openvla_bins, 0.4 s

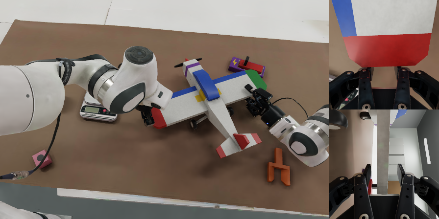R 316 -73 936, -58 -71 39, 2 -50 -87, 50. L -70 33 886, -2 49 87, 33 83 -46, 41. Camera 856, 2 -49 -87

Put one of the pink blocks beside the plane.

127 129 128 128 128 127 144 128 128 128 128 128 128 117
